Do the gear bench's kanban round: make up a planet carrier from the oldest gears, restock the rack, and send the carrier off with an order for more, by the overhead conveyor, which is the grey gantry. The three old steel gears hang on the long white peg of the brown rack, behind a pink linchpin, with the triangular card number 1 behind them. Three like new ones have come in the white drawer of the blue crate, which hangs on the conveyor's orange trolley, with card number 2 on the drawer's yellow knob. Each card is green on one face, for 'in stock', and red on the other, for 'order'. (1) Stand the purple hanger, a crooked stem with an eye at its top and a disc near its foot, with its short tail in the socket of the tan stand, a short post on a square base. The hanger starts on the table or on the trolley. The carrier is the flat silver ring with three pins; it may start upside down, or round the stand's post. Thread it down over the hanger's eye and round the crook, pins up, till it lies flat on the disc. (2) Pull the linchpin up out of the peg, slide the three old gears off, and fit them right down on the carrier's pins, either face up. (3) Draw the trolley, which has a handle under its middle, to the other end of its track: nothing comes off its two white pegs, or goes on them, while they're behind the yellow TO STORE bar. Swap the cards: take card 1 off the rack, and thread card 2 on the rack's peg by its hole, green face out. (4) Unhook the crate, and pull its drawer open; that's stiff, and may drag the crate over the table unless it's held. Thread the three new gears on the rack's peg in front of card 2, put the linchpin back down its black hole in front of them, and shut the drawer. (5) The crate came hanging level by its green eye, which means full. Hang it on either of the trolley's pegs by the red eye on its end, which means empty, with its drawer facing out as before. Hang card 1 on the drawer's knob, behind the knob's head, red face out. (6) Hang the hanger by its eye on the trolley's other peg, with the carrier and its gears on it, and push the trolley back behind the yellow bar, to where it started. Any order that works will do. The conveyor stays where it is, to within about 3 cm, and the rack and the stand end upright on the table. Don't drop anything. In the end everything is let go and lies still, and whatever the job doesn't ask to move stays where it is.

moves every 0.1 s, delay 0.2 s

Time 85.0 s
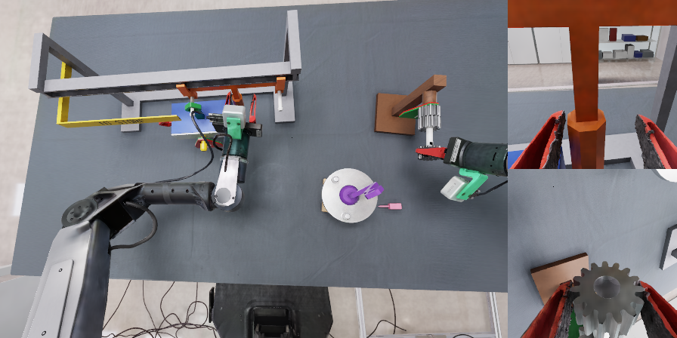C581 R589638275460588527411456513042 L484630313511506599599503488051

R500498502
R499497502
R499497502
R498497502
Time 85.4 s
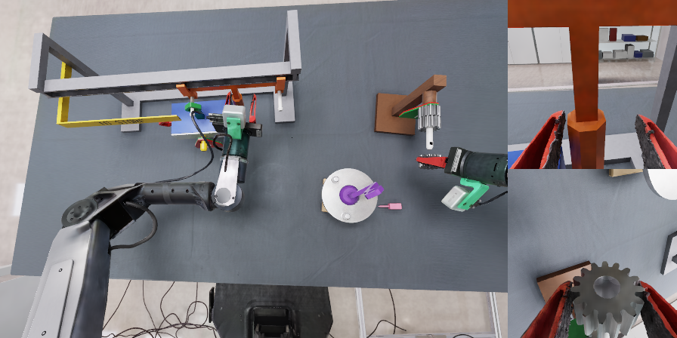C581 R590638274461588527411456514042 L484630313511506599599503488051

R498497502
R499498502
R499498502
hold
hold
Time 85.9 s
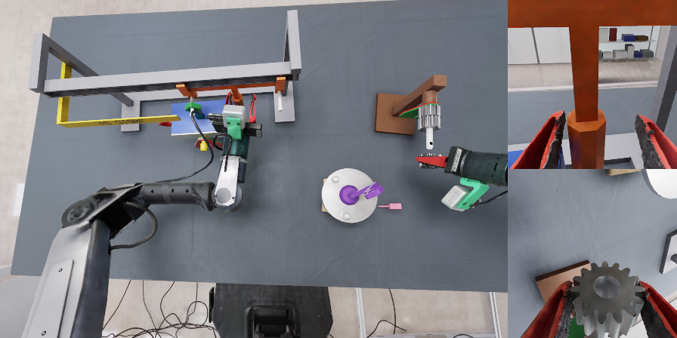C581 R590638274461588527411456513042 L484630313511506599599503488051

hold
R500501498498501501490
R499504494494504504490
R497509488487508508490
R496513482481511512490
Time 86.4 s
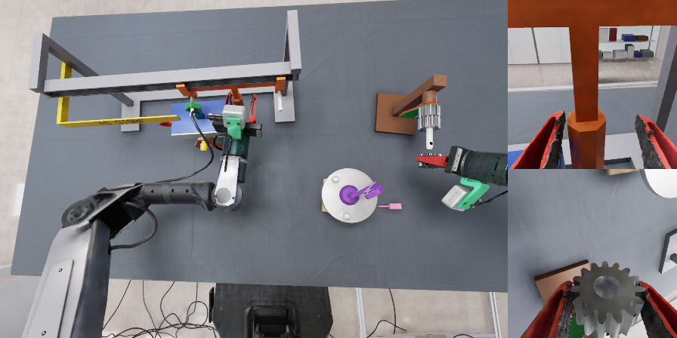C581 R589637273459587526413454516042 L484630313511506599599503488051

R493514478477513514490
R491513477474515516490
R490510478472516517490
R490506481472516518490
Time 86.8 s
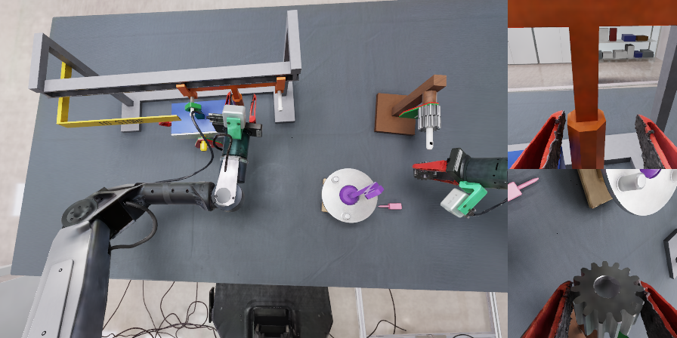C581 R586640266445583511429447545042 L484630313511506599599503488051

R489502485474516517490
R490500488476515516490
R492499491480512514490
R495499494484509511490
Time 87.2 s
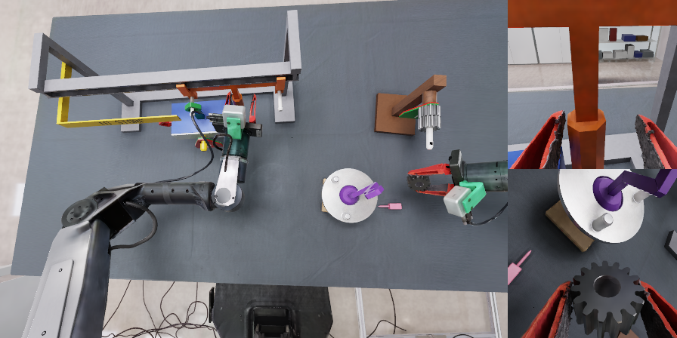C581 R582639262426568500456453577042 L484630313511506599599503488051

R496500495489505507490
R497502496494502503490
R498502496497500501490
R498501496
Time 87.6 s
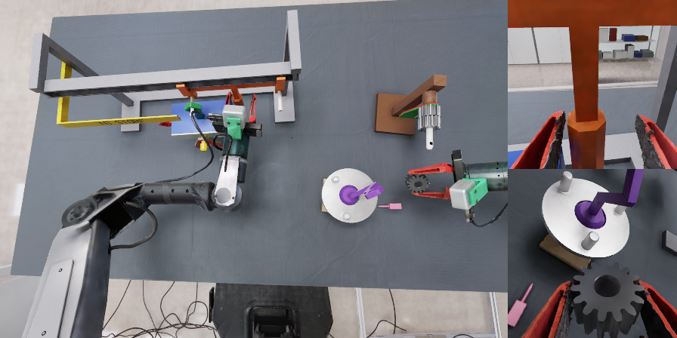C581 R581639261420560498468460586042 L484630313511506599599503488051

R498501497
R499501497
R498501497
hold
hold
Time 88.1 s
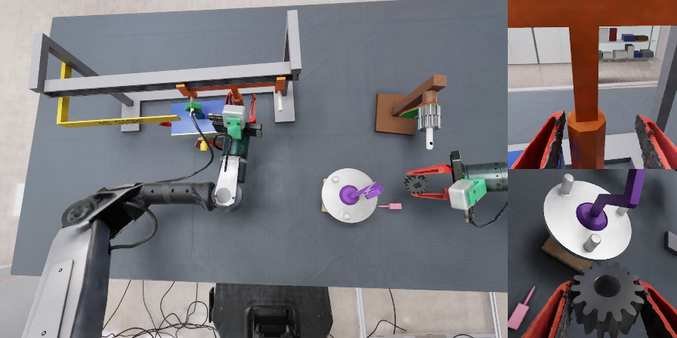C581 R581639261420560497468461587042 L484630313511506599599503488051

hold
R496500498497501503490
R485501495491505509490
R474503493483509516490
R469505493477512520490
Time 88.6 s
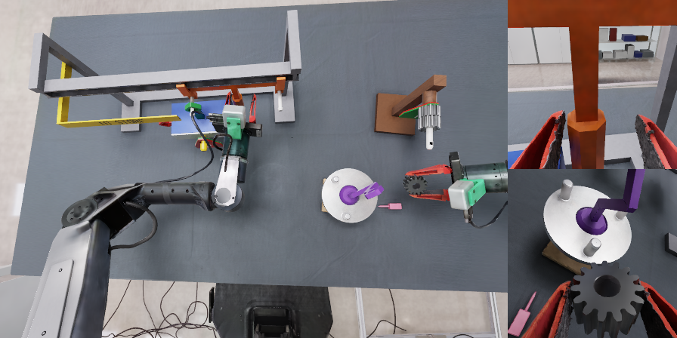C581 R578638260416554497473464590042 L484630313511506599599503488051

R471509495475513520490
R477511497477512517490
R485510497484508510490
R493508497493503504490
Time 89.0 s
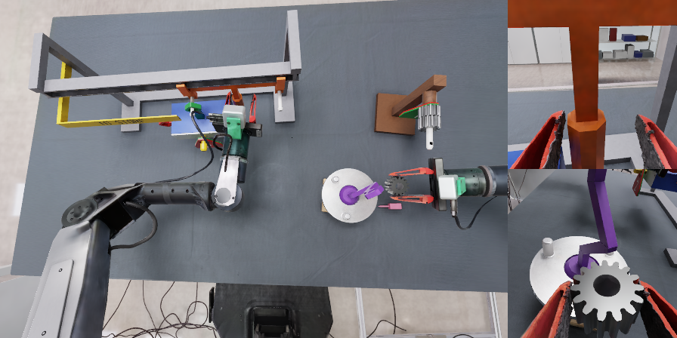C581 R567638259404528501498490600042 L484630313511506599599503488051

R498503498
hold
hold
hold
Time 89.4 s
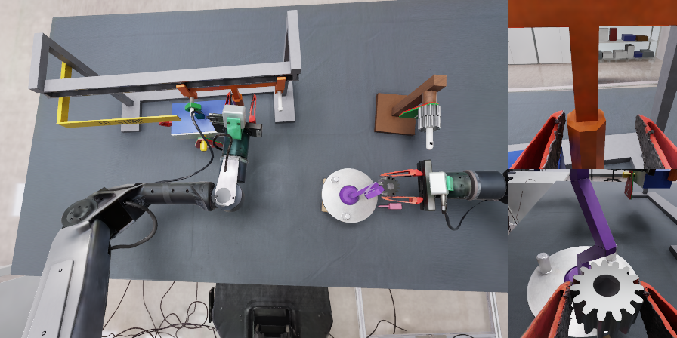C581 R566640259403525502501497600042 L484630313511506599599503488051

R496505499499500499490
R490514497498500498490
R487517496497499498490
R490510495
R495504496
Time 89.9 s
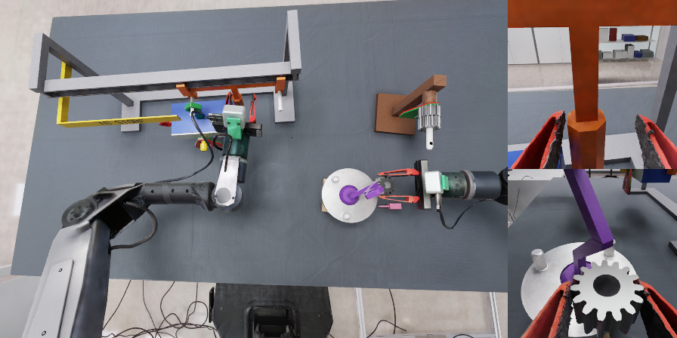C581 R564644259404527502502499600042 L484630313511506599599503488051

hold
hold
hold
hold
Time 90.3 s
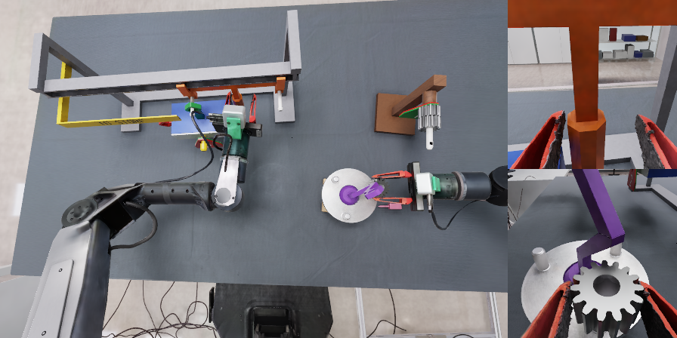C581 R563645258404527501501500600042 L484630313511506599599503488051

hold
R500501500
R500502500
R500503500
R500503500
R500504501
R500504501
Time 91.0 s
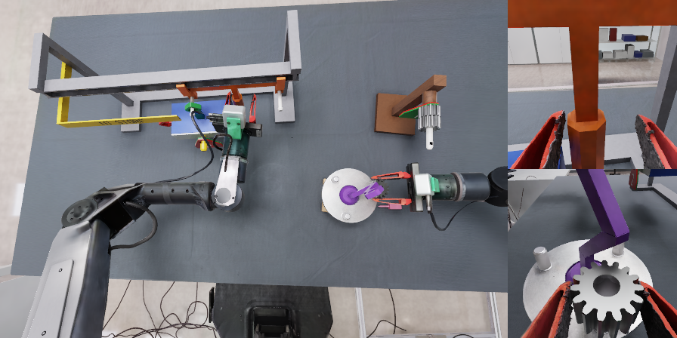C581 R562646258404527501501501600042 L484630313511506599599503488051

R500503501
R500503501
R500503501
R499504501
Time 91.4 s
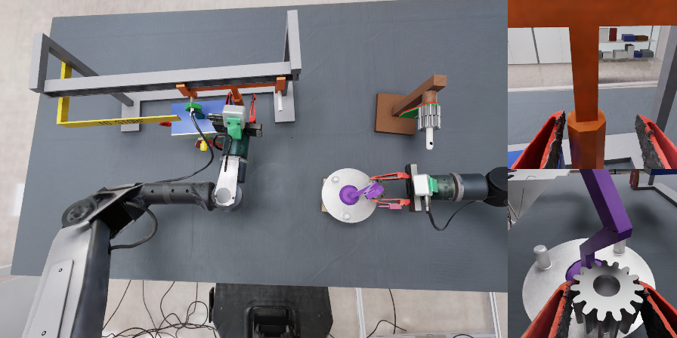C581 R562646258404527500501500600042 L484630313511506599599503488051

R499504501
R500503501
R500503501
R500503500
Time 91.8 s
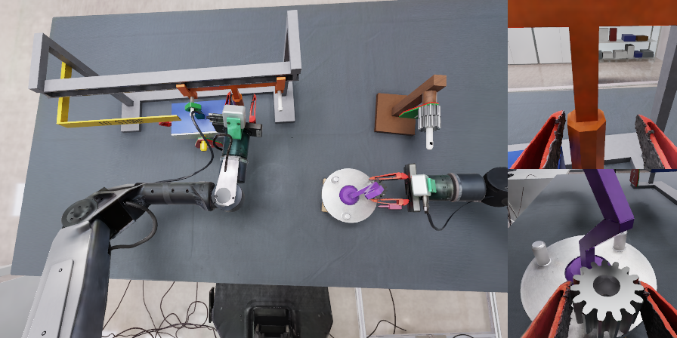C581 R562648258404527501501501600042 L484630313511506599599503488051

R499503500
R500502501
R500502501
R500502501
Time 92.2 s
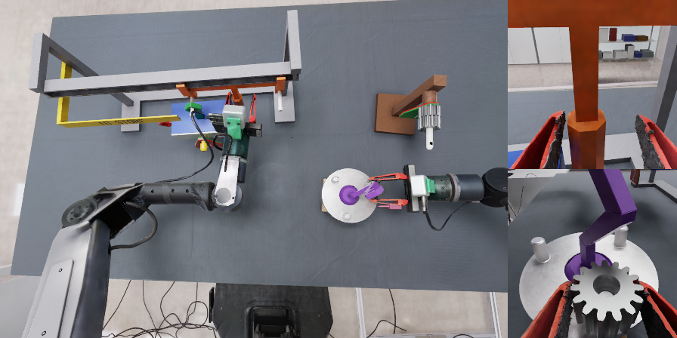C581 R562649257404527501501500600042 L484630313511506599599503488051

R499502501
R499502501
R499502500
R499502500
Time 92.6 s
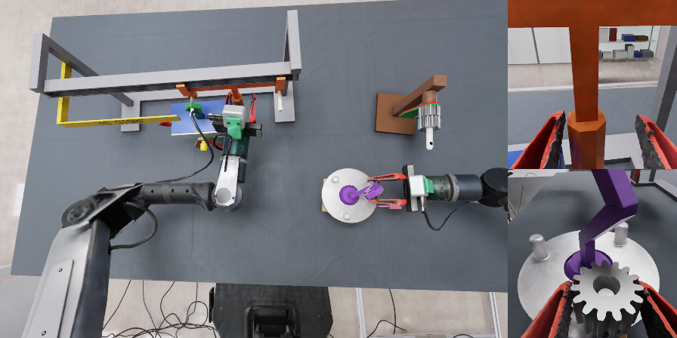C581 R562650258404527501501500600042 L484630313511506599599503488051

R500502501
R500503501
R499502500
R499502500
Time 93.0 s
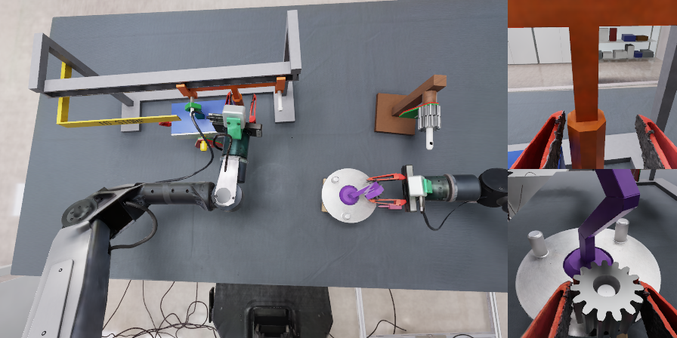C581 R562651257404527501501500600042 L484630313511506599599503488051

R500502501
R499502501
R499502500
R499502500
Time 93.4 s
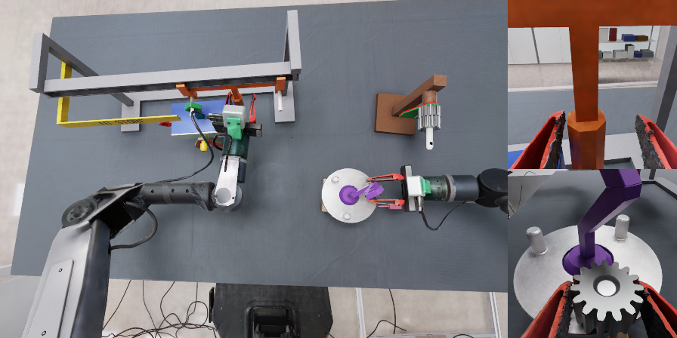C581 R562652257404528501501500600042 L484630313511506599599503488051

R500502500
R499502500
R499502500
hold
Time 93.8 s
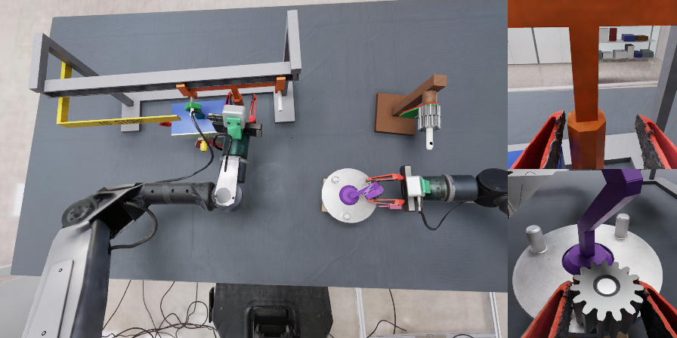C581 R562652258404527501501500600042 L484630313511506599599503488051

hold
hold
hold
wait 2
R499501500500500500523
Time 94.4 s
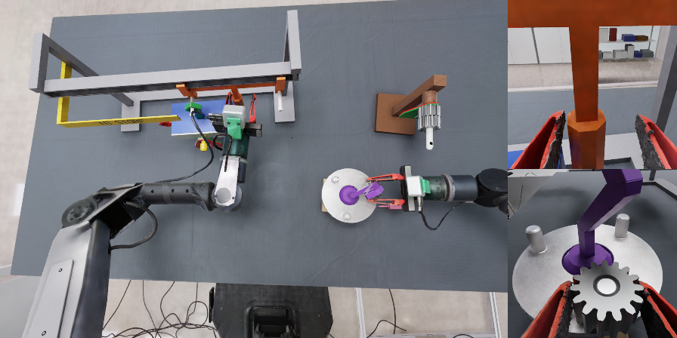C581 R562652258404527501501500600042 L484630313511506599599503488051

R499501500500500500523
R500501500500500500516
R502500500
R502500501
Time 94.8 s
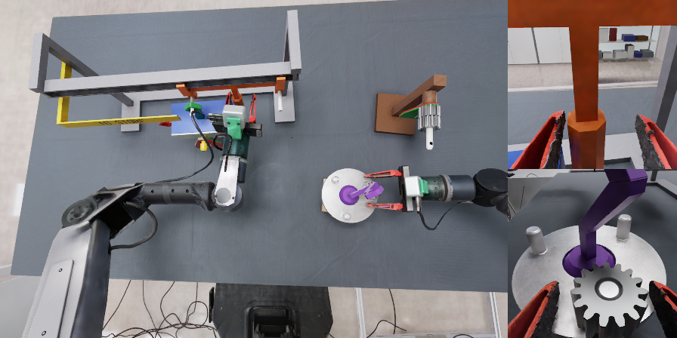C581 R561652257403526500500500600063 L484630313511506599599503488051

R502500501
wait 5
R502499500502500499500
R503498500505498497500
R506496500511495494500
R509494500517491491500
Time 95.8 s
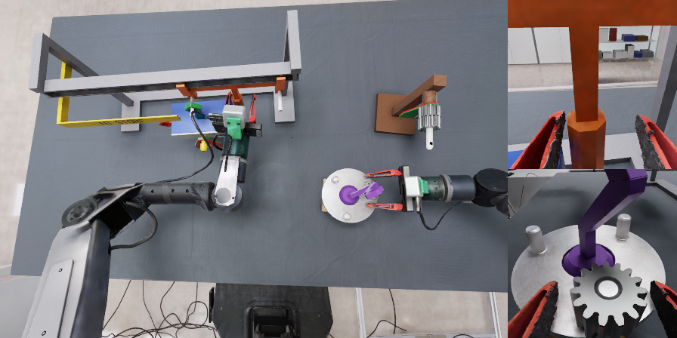C581 R562652257404527500500499600063 L484630313511506599599503488051

R513492502522489488500
R518491505526488486500
R522490509529487484500
R525488513531487483500
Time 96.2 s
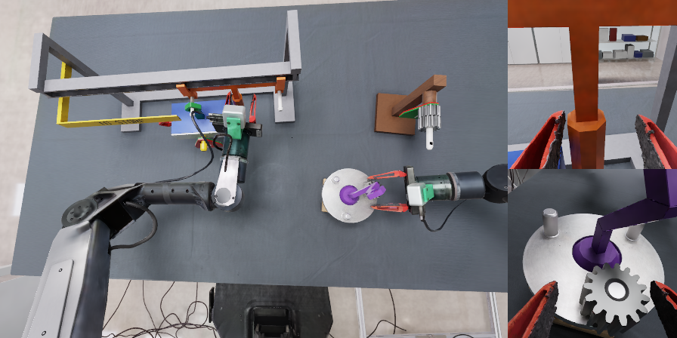C581 R565650256409541495482473595063 L484630313511506599599503488051

R525482516532486483500
R526480519533486482500
R528477522533487482500
R527475524531488482500
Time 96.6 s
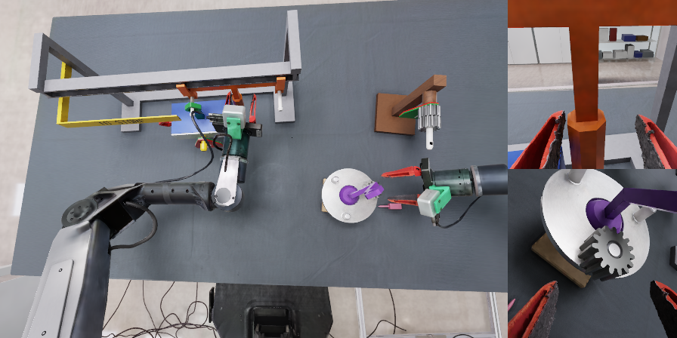C581 R575648261424564500454445570063 L484630313511506599599503488051

R527473524529489483500
R524472523527490484500
R522473521524492486500
R518476518520494488500
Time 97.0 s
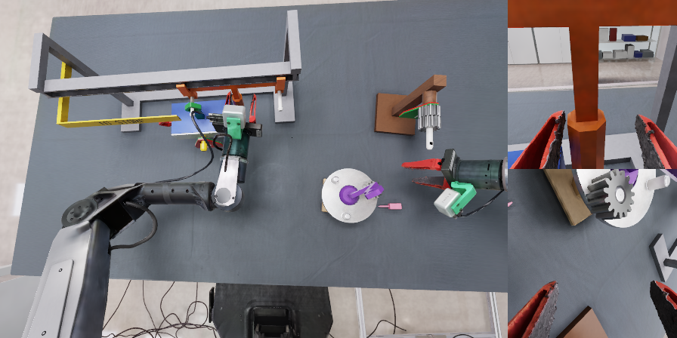C581 R585640270440578517430438536063 L484630313511506599599503488051

R513480514515496491500
R507486508509497495500
R503492504505499498500
R501496501
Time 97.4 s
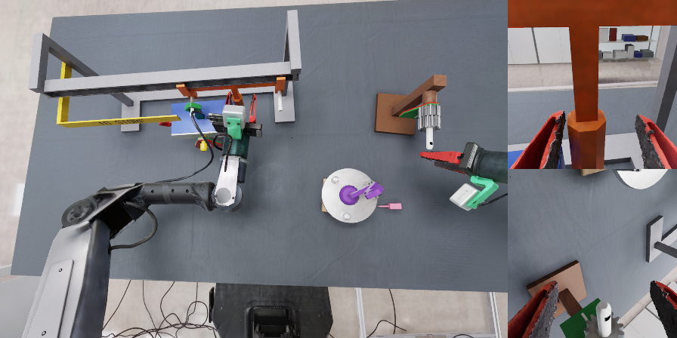C581 R590633275448580530420442518063 L484630313511506599599503488051

hold
hold
hold
R504498510504502498500
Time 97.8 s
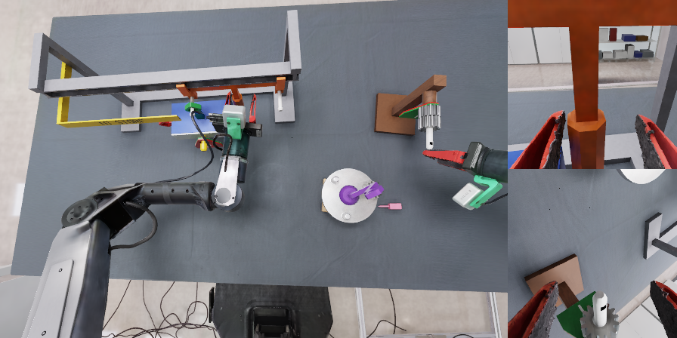C581 R591633275449580531420442517063 L484630313511506599599503488051

R513496529513506496500
R517492542519509495500
R514493533516507496500
R505498514507502498500
R500503502
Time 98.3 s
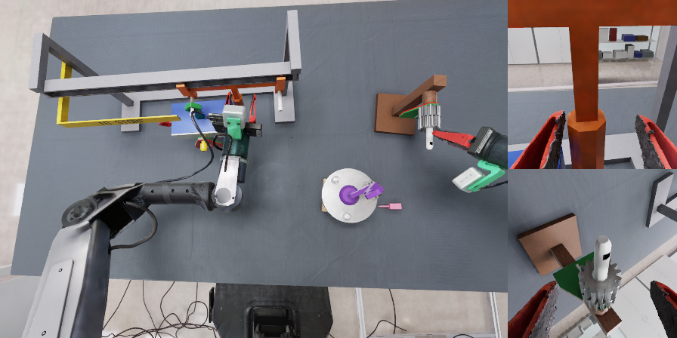C581 R597629288458574553418444512063 L484630313511506599599503488051

R499504500
R499503500
R499503500
R499502500
R499502500
hold
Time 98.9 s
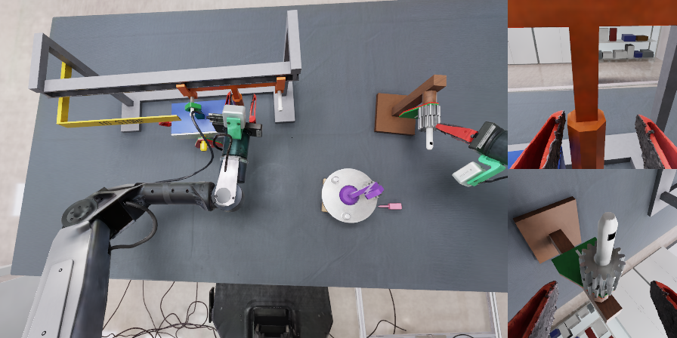C581 R597629289458573554418444512063 L484630313511506599599503488051

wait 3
R496508508
R487524521499501500500
R481531524
R481521512
R489509502
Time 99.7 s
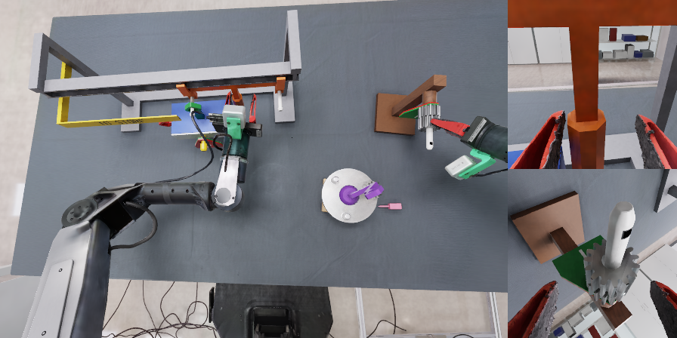C581 R595636295460574554418445514063 L484630313511506599599503488051

R498502500
hold
hold
hold
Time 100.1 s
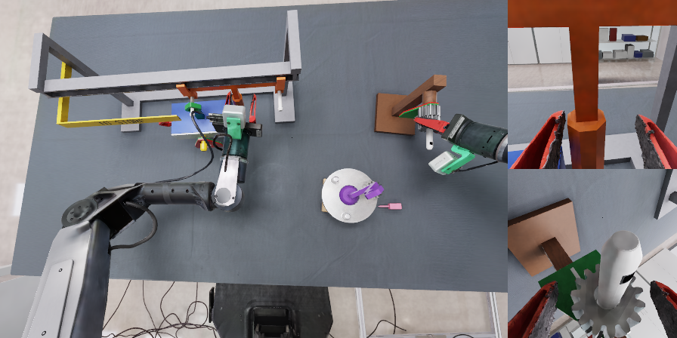C581 R592638296458574553418444513063 L484630313511506599599503488051

R501499500500501500462
R501500500500501500462
R500499500500500500476
R500500500500500500484
R499500500500500500484
